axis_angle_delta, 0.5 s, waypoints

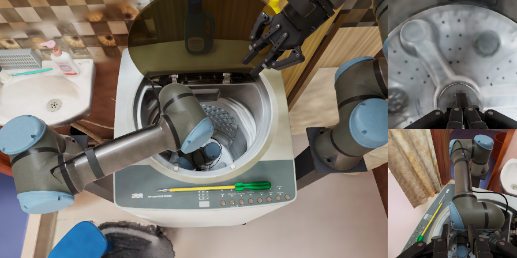R 77 -122 362, -30 64 -71, 90 43 0, 31. L 125 -14 -558, 11 19 -98, 87 -50 0, 2. Camera -274 5 824, 40 1 -92, -3 -100 -2

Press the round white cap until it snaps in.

right position: 0.0 0.0 0.0; gripper: 3.2
left position: -0.1 0.2 -0.2; rotation: 0.81 0.59 0.08 0.1; gripper: 4.2
